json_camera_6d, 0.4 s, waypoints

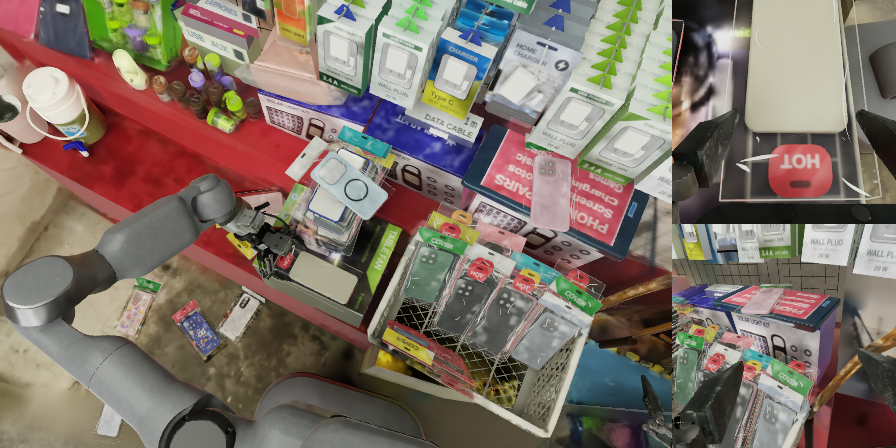R 539 242 753, -9 -82 57, 99 -10 2, 88. L -93 102 1159, 57 52 64, -44 85 -29, 88. Camera 1392, 0 -32 -95
{"right": {"position": [0.539, 0.242, 0.753], "rotation": [-0.046, -0.565, -0.824, 0.994, -0.104, 0.015], "gripper": 0.088}, "left": {"position": [-0.093, 0.102, 1.159], "rotation": [0.691, 0.114, -0.714, -0.443, 0.847, -0.294], "gripper": 0.088}}

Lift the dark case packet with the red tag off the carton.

{"right": {"position": [0.539, 0.242, 0.753], "rotation": [-0.046, -0.565, -0.824, 0.994, -0.104, 0.015], "gripper": 0.088}, "left": {"position": [-0.092, 0.102, 1.160], "rotation": [0.690, 0.113, -0.715, -0.441, 0.848, -0.292], "gripper": 0.040}}
